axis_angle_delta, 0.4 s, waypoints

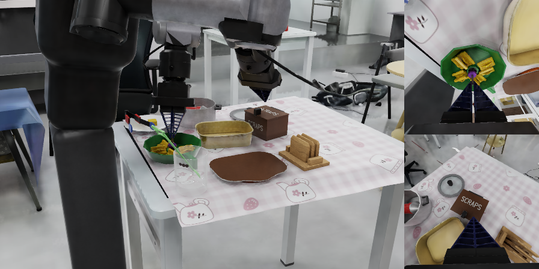R 479 12 132, 48 43 -76, 67 -74 1, 0. L 187 19 61, -14 -22 -97, 87 -50 -1, 6. Camera -142 -1011 495, 35 86 -37, 93 -38 -1

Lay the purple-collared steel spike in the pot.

right position: 0.0 0.0 0.0; rotation: -0.15 0.57 0.81 0.8
left position: 0.5 -0.2 6.0; rotation: 0.01 -0.96 -0.27 0.5; gripper: 0.0
